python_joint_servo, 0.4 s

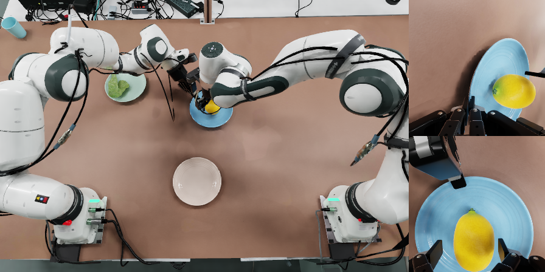R joints 25 44 30 -95 -26 131 29, 433 2 59, 0 0 -100, 59 -81 0, 81. L joints -14 53 -20 -87 -30 122 32, 497 74 27, -44 -52 -73, -47 -56 68, 5. Camera -108 19 1021, 38 1 -93, -1 -100 -2
right.servo_j([0.429, 0.762, 0.521, -1.653, -0.457, 2.293, 0.514])
right.gripper.move(0.081)
left.servo_j([-0.240, 0.922, -0.356, -1.523, -0.532, 2.127, 0.563])
left.gripper.move(0.005)

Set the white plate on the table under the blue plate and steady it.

right.servo_j([0.167, 0.590, 0.734, -1.935, -0.202, 2.428, 0.334])
right.gripper.move(0.057)
left.gripper.move(0.000)
